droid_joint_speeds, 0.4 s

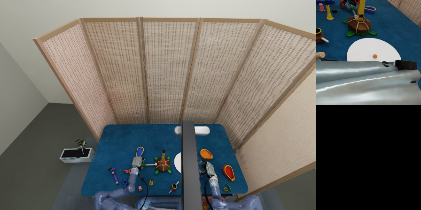R joints 12 -83 10 -107 -56 76 -15, 387 -253 120, 29 82 -49, 96 -23 18, 36, tips -34 80 132, -32 138 133, -28 83 92, -42 84 79, -72 97 93. L joints -22 -102 -26 -86 52 49 47, 408 232 33, 2 -49 -87, 100 1 2, 24, tips 17 82 124, 14 129 125, 15 85 84, 29 85 71, 58 99 87. Camera -56 73 1302, 70 4 -72, 5 -100 0

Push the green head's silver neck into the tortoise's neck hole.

[0.00, 0.00, 0.00, 0.00, 0.00, 0.00, 0.00, 0.62, 0.000, 0.000, 0.000, 0.000, 0.000, 0.000, 0.000, 0.000, 0.000, 0.000, 0.000, 0.000, 0.000, 0.000, 0.000, -0.03, -0.05, 0.00, -0.01, -0.04, 0.04, 0.06, 1.00, 0.000, 0.000, 0.000, 0.000, 0.000, 0.000, 0.000, 0.000, 0.000, 0.000, 0.000, 0.000, 0.000, 0.000, 0.000]
